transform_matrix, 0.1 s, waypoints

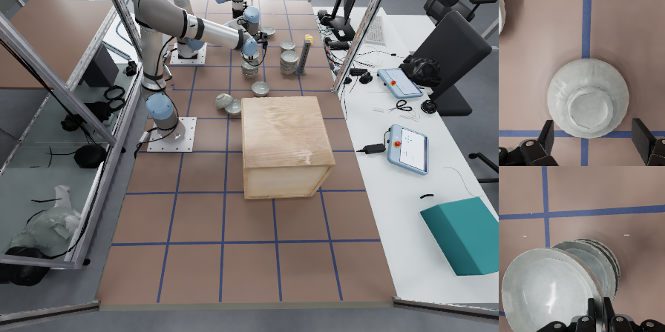R 450 93 162, 0 29 -96, 1 -96 -29, 11. L 372 480 95, 0 0 -100, 2 -100 0, 74. Camera 415 -1128 997, 2 48 -88, 100 -1 2
right matrix: 1.000 0.009 -0.005 0.450 0.010 -0.958 0.287 0.093 -0.002 -0.287 -0.958 0.162; gripper: 0.011
left matrix: 1.000 0.017 0.004 0.372 0.017 -1.000 -0.003 0.480 0.004 0.003 -1.000 0.095; gripper: 0.074

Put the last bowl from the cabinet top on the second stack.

right matrix: 1.000 0.011 -0.007 0.450 0.012 -0.958 0.288 0.092 -0.003 -0.288 -0.958 0.137; gripper: 0.000
left matrix: 1.000 0.017 0.002 0.371 0.017 -1.000 -0.003 0.480 0.002 0.003 -1.000 0.095; gripper: 0.075
